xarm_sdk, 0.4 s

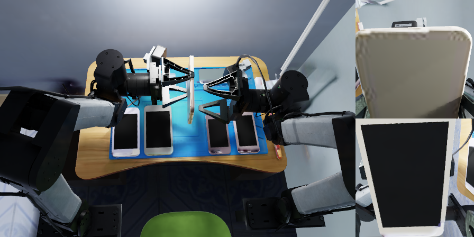R 262 -60 172, 8 100 1, -5 1 -100, 98. L 302 -14 173, -1 -100 -2, 3 -2 100, 82. Camera -10 40 723, 37 -5 -93, -4 -100 3
right.set_servo_cartesian([262.0, -59.9, 171.9, -89.7, 3.1, -4.6])
right.set_gripper_position(846)
left.set_servo_cartesian([301.5, -14.0, 172.7, 90.9, 1.9, -0.4])
left.set_gripper_position(707)

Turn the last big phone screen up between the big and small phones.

right.set_servo_cartesian([265.4, -48.9, 173.0, -89.3, 3.4, -5.9])
right.set_gripper_position(849)
left.set_servo_cartesian([301.5, -14.0, 172.7, 91.1, 1.8, -0.5])
left.set_gripper_position(350)
